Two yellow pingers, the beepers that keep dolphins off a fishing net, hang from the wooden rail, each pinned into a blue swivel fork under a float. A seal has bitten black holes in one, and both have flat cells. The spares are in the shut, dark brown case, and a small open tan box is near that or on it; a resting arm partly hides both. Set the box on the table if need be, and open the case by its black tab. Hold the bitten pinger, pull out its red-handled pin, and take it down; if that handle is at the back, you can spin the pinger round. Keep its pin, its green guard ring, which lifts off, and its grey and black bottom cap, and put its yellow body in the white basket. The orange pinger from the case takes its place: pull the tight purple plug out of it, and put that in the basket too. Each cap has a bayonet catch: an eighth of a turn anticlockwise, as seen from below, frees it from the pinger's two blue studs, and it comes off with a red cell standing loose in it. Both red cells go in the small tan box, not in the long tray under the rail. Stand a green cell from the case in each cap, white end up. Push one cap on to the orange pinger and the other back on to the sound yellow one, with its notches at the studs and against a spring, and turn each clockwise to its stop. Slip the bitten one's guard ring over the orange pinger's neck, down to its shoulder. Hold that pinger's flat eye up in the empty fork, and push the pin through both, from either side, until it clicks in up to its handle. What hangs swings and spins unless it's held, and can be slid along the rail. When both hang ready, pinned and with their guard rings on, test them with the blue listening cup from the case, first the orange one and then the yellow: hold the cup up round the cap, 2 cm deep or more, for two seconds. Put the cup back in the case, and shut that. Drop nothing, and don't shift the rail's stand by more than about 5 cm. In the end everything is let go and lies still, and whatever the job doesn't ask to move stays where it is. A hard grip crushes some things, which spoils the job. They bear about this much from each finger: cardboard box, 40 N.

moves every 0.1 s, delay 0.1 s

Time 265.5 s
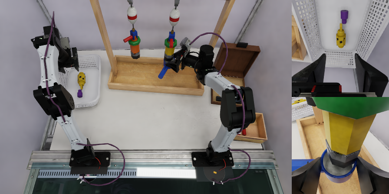C560 R519677413415510551551495586060 L392683403494592538401500484068

R499511508494501500490
R499512508494501500490
R499512508495501500490
R499512507495501500490
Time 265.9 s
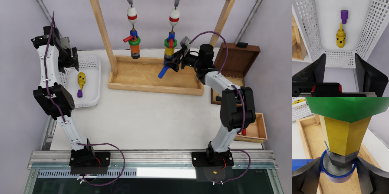C560 R519676413415511551551496586060 L392683403494592538401500484068

R499512507495501500490
R499512506495501500490
R500512504496500500490
R500510501496500500490
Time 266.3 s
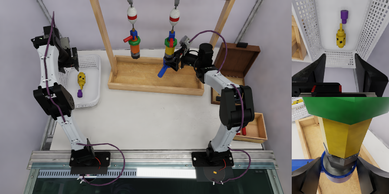C560 R519678415415512551551498586060 L392683403494592538401500484068

R500507499497500500490
R501503499
hold
hold
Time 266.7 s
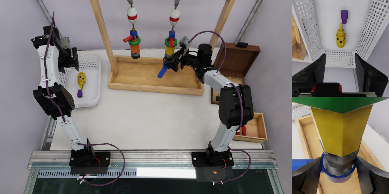C560 R519679415415513551551500586060 L392683403494592538401500484068

hold
R501499501
R501498503
R501496504
R501493505
R501495504
R501497503
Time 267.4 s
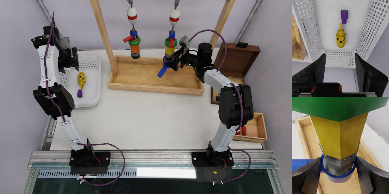C560 R519678416415513551551500586060 L392683403494592538401500484068

R501500502
R502501502
R502500502
R501500502
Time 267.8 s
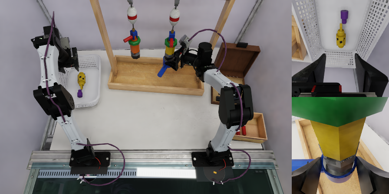C560 R519678416415513551551500586060 L392683403494592538401500484068

R501499502
R501499501
hold
hold
hold
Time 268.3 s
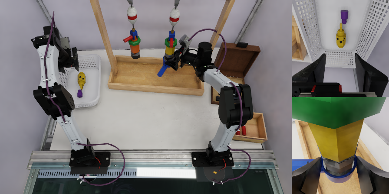C560 R519678416415513551551500586060 L392683403494592538401500484068

R500498499
R500496499499500499490
R500494499
R499491499
R500488498
R501485498
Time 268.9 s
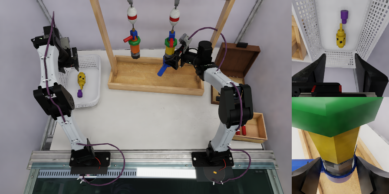C560 R519677417415514551551502586060 L392683403494592538401500484068

R501479499
R501473499503500500490
R501477498504500500490
R501483497503500500490
